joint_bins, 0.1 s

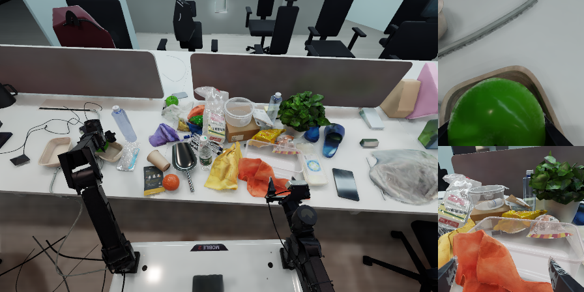R joints 6 2 0 2 2 5, 244 -282 165, 100 7 -2, 6 -99 -10, 88. L joints 23 131 101 -18 -14 -16, 527 572 56, 48 49 -73, 70 -72 -1, 77. Camera -128 -14 840, 63 -3 -78, -3 -100 2

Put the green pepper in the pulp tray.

128 128 128 128 128 128 255 128 128 128 128 128 128 173
